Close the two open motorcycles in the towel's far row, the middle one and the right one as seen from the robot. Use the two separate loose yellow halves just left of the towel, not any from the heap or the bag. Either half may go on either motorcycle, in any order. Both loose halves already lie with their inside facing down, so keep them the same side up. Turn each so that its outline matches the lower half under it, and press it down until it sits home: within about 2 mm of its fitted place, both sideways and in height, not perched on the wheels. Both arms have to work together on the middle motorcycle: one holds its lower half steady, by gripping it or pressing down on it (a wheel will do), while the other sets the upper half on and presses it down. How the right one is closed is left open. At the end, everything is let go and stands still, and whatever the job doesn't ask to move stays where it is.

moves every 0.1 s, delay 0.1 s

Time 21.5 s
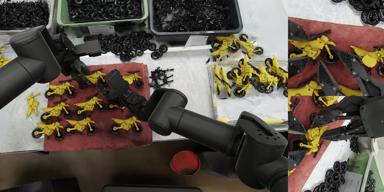C570 R461703340439554558569500573036e565632259 L447703342520598502517499401036e409607267

L500503499
L500503499
L500503499
L500503499
L500502499
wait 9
L500501500500499500514
hold
hold
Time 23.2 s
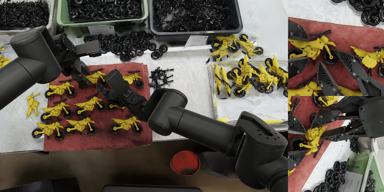C570 R461703340438554558568500573036e565632259 L447703343520598503518499402046e409607267

L500501498499500500495
L500500498499500500492
L500500499500500500493
hold
hold
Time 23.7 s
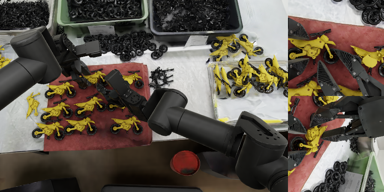C570 R461703340439554558568500573036e565632259 L447703342520598502518499402042e409606267

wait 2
L499492501
L499483501
L505484503501502500460
L510490506502503499460
L510495504501503499470
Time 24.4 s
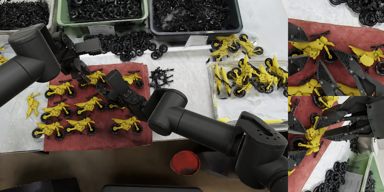C570 R461703340438554558568500573036e565632259 L447699343519598504516501401011e408605267

L511500499499502499489
L512505496
L510506495
L507505496
L501502500
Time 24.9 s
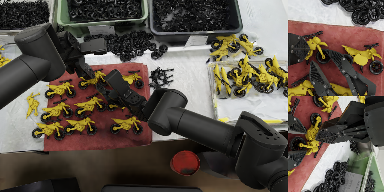C570 R461703340438554558568500573036e565632259 L451700343520598503515500401000e410606268

L500504500
L500503500
L500503501
L500503501
L500503500
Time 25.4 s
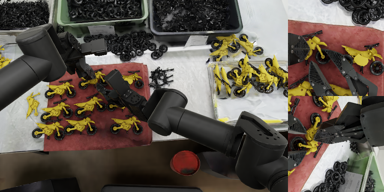C570 R461703341439554558569500573036e565632259 L451701344520598503514500401000e411606268

L499503499
L499503499
L499502499
L499502499
L499502499
L499502499
L499502499
L499502499
L499502499
L499502499
L499502499
L499502499
R500500499500500500514 L499496499
R500500499500500500511 L499490499
R500500500500500500508 L499485500
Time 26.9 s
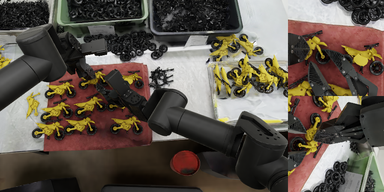C570 R461703340438553558568500573045e567632260 L451700343520598502514499401000e410606268

R504496499 L497485501500496500514
R507491497 L494488500500492500509
R508487498 L492489499501491500506
R508487499 L492489499501491500500
R508488498 L492491497500492500507
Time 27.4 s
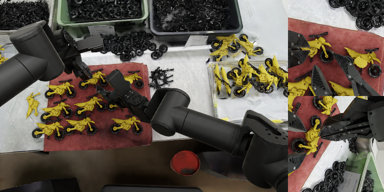C570 R463699338438554557568500573046e571631260 L448696341519598505527499404007e407604266

R510489498 L491493497500494500507
R511489497 L490494497500494500506
R511489497 L490494497500493500500
R510489497 L491494497500493500500
R509490498 L492494498500495500500
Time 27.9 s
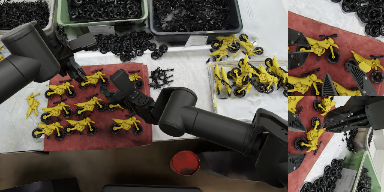C570 R468693335438554557568500573046e579630260 L443693339517598506539499408014e404603264

R510490498 L491495497500495500508
R511491497 L490496497500494500508
R512491497 L489496497500493500506
R512491497 L490496497500493500500
R512490497 L490496496500494500500
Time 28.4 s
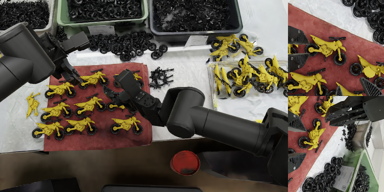C570 R472689333438554557568500573046e585629260 L439692337516598507548498412021e402603262

R510491497 L491496497500495500500
R511492497500500500511 L490497497500494500508
R512492497500500500511 L490497497501494500508
R513491497501501500508 L489497496500494500506
R512491496 L489497496500493500500
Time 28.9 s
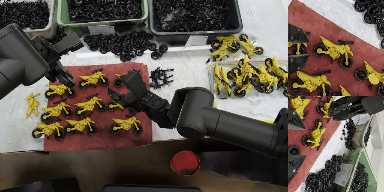C570 R477684330438553558568500573056e592627259 L434692334515599508558498418028e400603259

R512492495 L489497497500493500500
R511493497 L491498497500495500500
R511493498500500500513 L491498498500495500508
R512492497500500500513 L490498497500494500508
R513492496500500500510 L489498497501493500506
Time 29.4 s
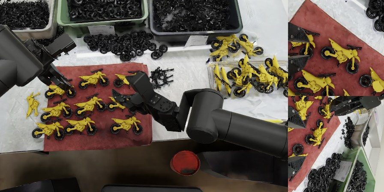C570 R483680327438553557568500574067e598625257 L429692331513599509566498425034e398604256

R513492496 L489498496500493500500
R513492497 L489498496500494500500
R511493497 L491497497500494500500
R511493497500501499513 L490498496500494500508
R513493496500501499513 L490498497500494500508
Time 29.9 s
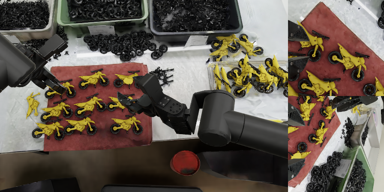C570 R488677324438554557568500573076e604622255 L424692329512599510574498433039e396604254

R513491497501501500510 L489499497500493500506
R513492497 L489499497500493500500
R512493496 L488499496500494500500
R511494497 L490499497500494500500
R512494497500500500513 L489499497500493501505
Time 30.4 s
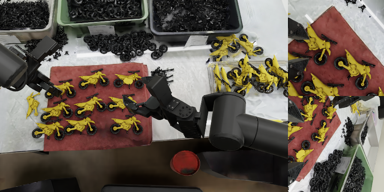C570 R493673322438553557568500573082e609620253 L419693326510599510580498441042e395605251

R513493496500500500513 L488499496500493500505
R513492496500501500510 L488499496500493500500e495495495
R512492496 L486500496500492501500e494493495
R512493497 L486498498501493500500
R511495498501500499513 L487499497501493500500
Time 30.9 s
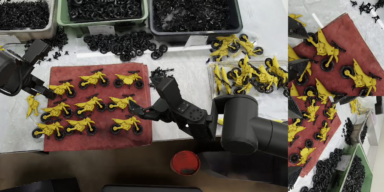C570 R499670319438554557568500573096e615617250 L413694323508599511588498452046e393605249

R509496498501500500512 L485500495500491501500
R507496498500500500510 L486501494499491500500
R507497498 L487500496500492500500
R505497500 L489500497500494500500e495492496
R504498501 L489500496500493500500e494490496
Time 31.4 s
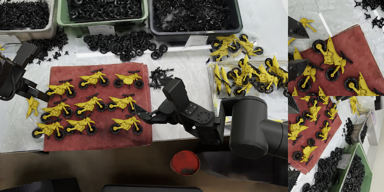C570 R502668317438554557568500573108e617616248 L408695320506599511594498465046e392605246

R502499501 L485500497501492501500
L486500497501493500500
L488501497500493500500
L489500498500494501500
L492500498500495500500
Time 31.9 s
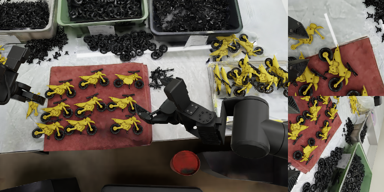C570 R502668317438554557568500573108e618615248 L402696318503599511597500475046e390603244

L494500498500495500500e496492499
L492500499500495500500e496491499
L490499500500495501500
L492499500501495501500
L494500500501496500500
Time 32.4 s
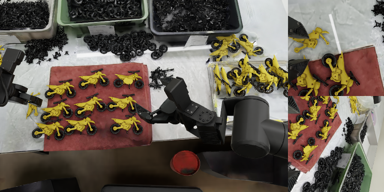C570 R502668318438554557568500573108e618615248 L399697316502599511599500484046e390602244

L494500499500497500500
L494499500500497500500
L495499500501496500500
L494499500501496500500e497493498
L494499500e497492500
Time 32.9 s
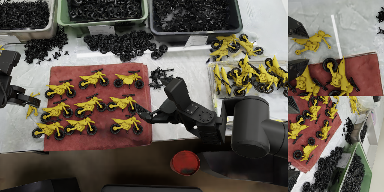C570 R502668318438554557568500573108e618615248 L398698314502599511599499489046e389602243

L494499501500496501500
L496499501500493500500
L496500501501493500500
L496500501501493500500
L494500499500493500500
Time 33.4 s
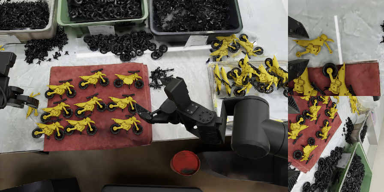C570 R502668318438554557568500573108e618615248 L396699314500599510600500500046e388601242

L495500500500495500500
L496499501
L498498503
L499498503
L500497503
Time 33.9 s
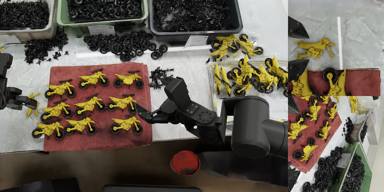C570 R502668318438554557568500573108e618615248 L394699313499600510600500503046e389601243

L501497503
L501497503
L501497503
L501497503
L500497503
L499498502
L499498502
L500498502
L500498502
L499500511501500500460
L498503520501500500460
L501506516501500499463
L501509507501500500482
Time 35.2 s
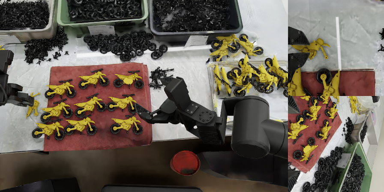C570 R502668318438554557568500573108e618615248 L394701318500599511600500503004e391603245

L499508502
L501507500
L500504500
L500503500
hold
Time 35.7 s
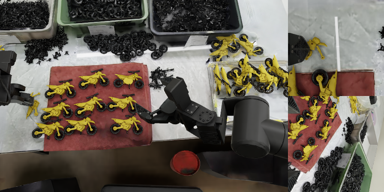C570 R502668318438554557568500573108e618615248 L394704318499599511600501503000e392604246

L499500501
L495500500
L492499501
L489499501
L488499500
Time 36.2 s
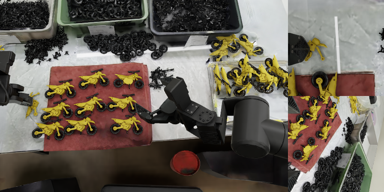C570 R502668318438554557568500573108e618615248 L391704318500599511600500502000e391604246

L492498500
L496498500
L498494500
L499490501e496490500
L499491499501500500540e495490497
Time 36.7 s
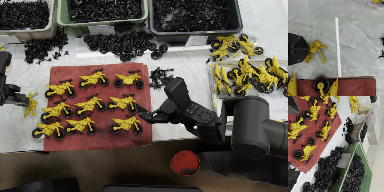C570 R502668318438554557568500573108e618615248 L391703318500599510600500503000e391603246

L498493496501500500540
L499496494500500500540
L499497496500500500522
L500497497500500500510
L499496497
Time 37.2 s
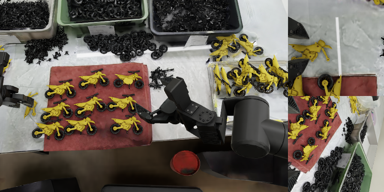C570 R502668318438554557568500573108e618615248 L391701315500599510600500502046e389600243

L500496496
L499497497
hold
hold
L499499501
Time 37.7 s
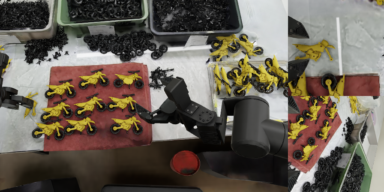C570 R502668318438554557568500573108e618615248 L391700314500599511600500502047e388599242

L499499501
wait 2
L503503501
L506507500501500501500
L507507499
L504507498
L501507500
L501507500
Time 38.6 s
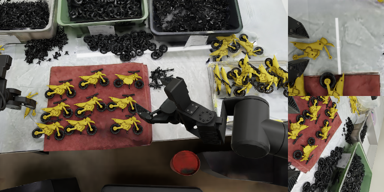C570 R502668318438554557568500573108e618615248 L392703314498599512600501502047e388600242

L501507499
L501506499
L501506499
L501506500
L501504499499500500475
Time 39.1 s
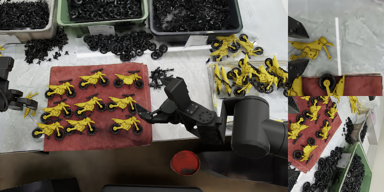C570 R502668318438554557568500573108e618615248 L392706314498599511600501502044e389601242

L501502499499500500475
L500500500500500500481
L500500501500500500487
L500500500500500500487
L501500500500500500487
hold
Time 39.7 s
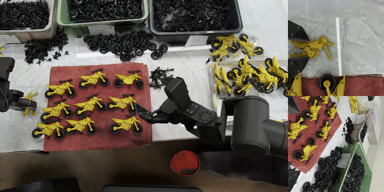C570 R502668318438554557568500573108e618615248 L392706314498599511600501503035e389601242

hold
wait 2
L500485500
L500471500
L506472508501508500490
L515481512501516500490
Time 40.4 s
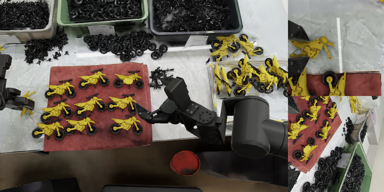C570 R502668318438554557568500573108e618615248 L394698314499599511600502495035e389599244

L525489514501518499490
L528492515500518499490
L529494515500518500490
L530495516501518500490
L530496514500519499490
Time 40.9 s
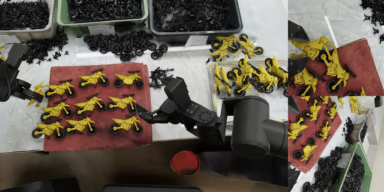C570 R502668318438554557568500573108e618615248 L405695321502599511594502466035e392599249

L529497514499519499490
L529497514500518500490
L529497514501518500490
L529498514500519500490
L528498514500519500490
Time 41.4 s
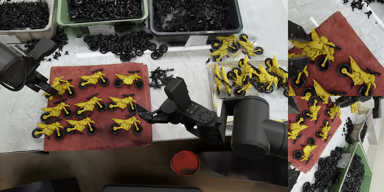C570 R502668318438554557568500573108e618615248 L421694329507599509575500434035e397598257

L528498513500518500490
L527499513500518501490
L528499513500518500490
L527499513500518500490
L525499514500518501490
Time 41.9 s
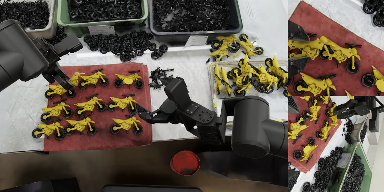C570 R502668318438554557568500573108e618615248 L435694336509599506549500413035e403597265

L527500513500518500490
L527500513500518500490
L524500512500517501490
L515499508500510501490
L511500506500508500490
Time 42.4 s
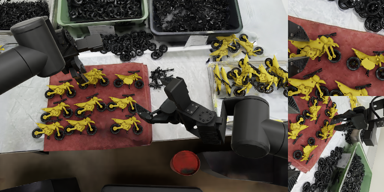C570 R502668318438554557568500573108e618615248 L446694341510599503525500403035e409596270

L512500506500510500490
L514500506500510500490
L510500505500507500490
L507500504500506501490
L506500503500506501490
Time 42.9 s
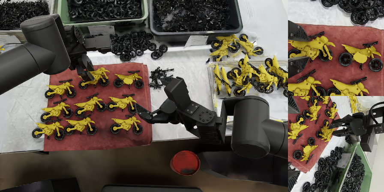C570 R502668318438554557568500573108e618615248 L452694343511599501510500401035e412596273

L506500503500506500490
L505500502500505500490
L504500502500504500490
L505500502500504500490
L504500502500504501490
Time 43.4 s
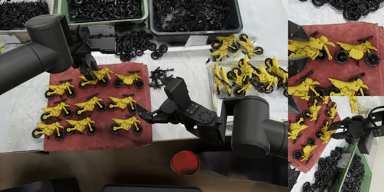C570 R502668318438554557568500573108e618615248 L455695344511599500501500400035e414596274

L503499502500503501490
L501499501
hold
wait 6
L515499499
L530500498
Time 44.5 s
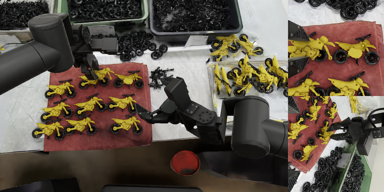C570 R502668318438554557568500573108e618615248 L457695344510600500499500400035e416596276

L531499499500502499490
L529501499
L532503498
L530503497
L524504498
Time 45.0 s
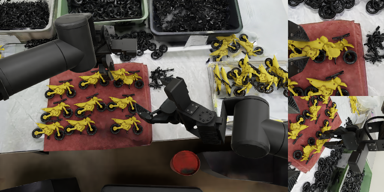C570 R502668318438554557568500573108e618615248 L473695343510599500497500400035e424598280

L521506499e512510502
L521506498e511511501
L517507496
L512504498
L506506500
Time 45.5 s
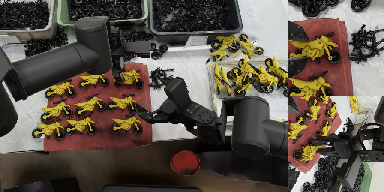C570 R502668318438554557568500573108e618615248 L482698343510599499497500400035e430601281

L502508500
L502509499
L502507500
L501505500
L500505500
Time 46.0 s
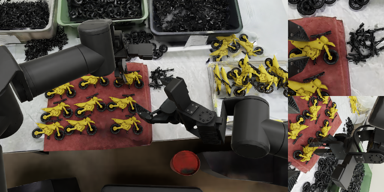C570 R502668318438554557568500573108e618615248 L482701343510599500498500400035e431603281

L501505500
L501506500
L501505500
L500504500
L500502500
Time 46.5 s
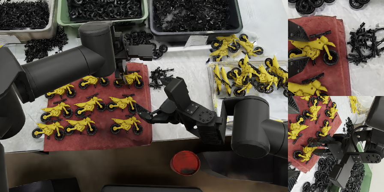C570 R502668318438554557568500573108e618615248 L482702343510599500498500400035e432603281

hold
hold
hold
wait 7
L500499501
L500499501500500499514
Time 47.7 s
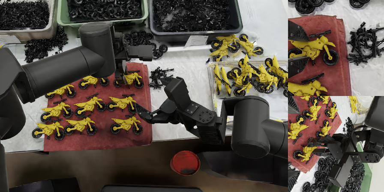C570 R502668318438554557568500573108e618615248 L482703343511599500498500400035e432604281

L500499500500500499505
hold
hold
hold
hold
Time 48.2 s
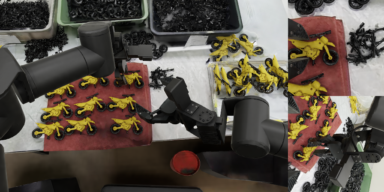C570 R502668318438554557568500573108e618615248 L482702343511599500497500400040e431603281

L499491500
L500483500
L506486502501503500460
L510494502501505500460
L507499499500504500470
L505502500500502500490
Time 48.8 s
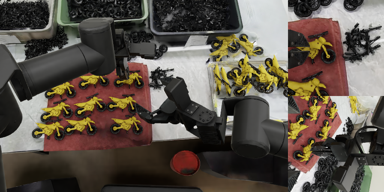C570 R502668318438554557568500573108e618615248 L485698343512599500493500400000e431602281

L504504500
L505505499
L503505499
L502505500
L500505500
